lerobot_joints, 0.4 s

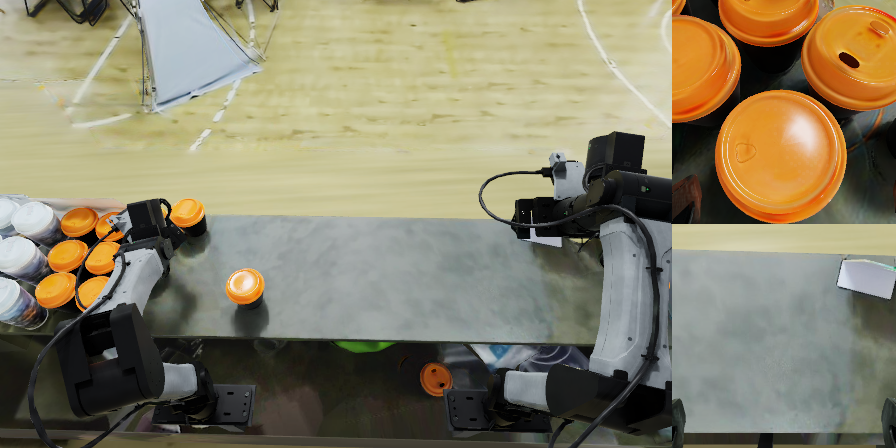R joints -12 76 98 -85 -6 -12, 270 -353 304, 46 0 -89, 1 -100 1, 98. L joints 17 78 47 -19 -22 -26, 317 476 121, 45 54 -71, 78 -63 2, 97. Camera -134 10 890, 56 3 -83, 2 -100 -2
{"right_j1.pos": -12.4, "right_j2.pos": 76.4, "right_j3.pos": 98.3, "right_j4.pos": -84.9, "right_j5.pos": -5.7, "right_j6.pos": -11.9, "right_grip.pos": 100, "left_j1.pos": 17.2, "left_j2.pos": 78.3, "left_j3.pos": 46.8, "left_j4.pos": -18.9, "left_j5.pos": -22.5, "left_j6.pos": -26.1, "left_grip.pos": 99}

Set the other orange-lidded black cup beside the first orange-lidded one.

{"right_j1.pos": -12.4, "right_j2.pos": 76.4, "right_j3.pos": 98.3, "right_j4.pos": -84.9, "right_j5.pos": -5.7, "right_j6.pos": -11.9, "right_grip.pos": 100, "left_j1.pos": 18.8, "left_j2.pos": 83.4, "left_j3.pos": 43.4, "left_j4.pos": -12.6, "left_j5.pos": -21.5, "left_j6.pos": -25.1, "left_grip.pos": 100}
